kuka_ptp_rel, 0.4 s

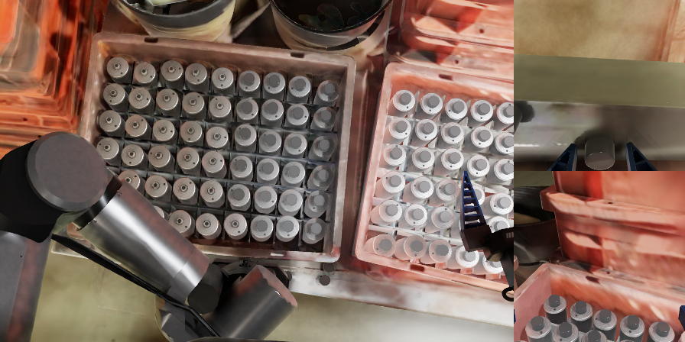R joints 29 -11 -30 -132 97 -46 33, 339 -318 229, 93 25 -27, 27 -96 2, 101. L joints -79 17 -107 -115 -138 -77 -40, 210 7 16, 24 0 -97, 0 100 0, 29. Camera 180 -12 1020, 17 1 -98, 7 -100 0

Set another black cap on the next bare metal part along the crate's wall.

L: PTP_REL {A1 0.03, A2 -0.21, A3 0.02, A4 0.23, A5 0.03, A6 -0.05, A7 0.00}
L: GRIP(0.0)
